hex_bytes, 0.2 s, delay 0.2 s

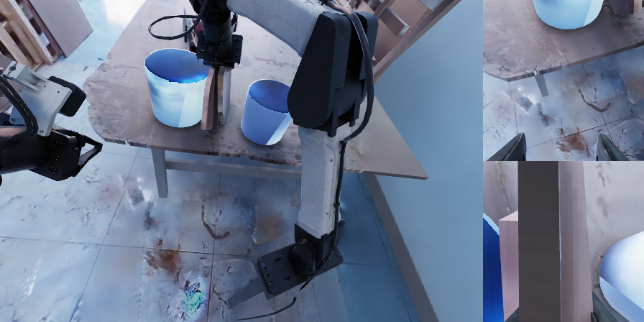R 14 314 567, 16 83 54, 99 -13 -9, 28. L -211 334 262, 23 64 73, 96 0 -30, 45. Camera 507, 17 77 62, 98 -21 0

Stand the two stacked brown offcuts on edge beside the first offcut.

8027FB7FF80680A7F8FFF8008008008008008008A8
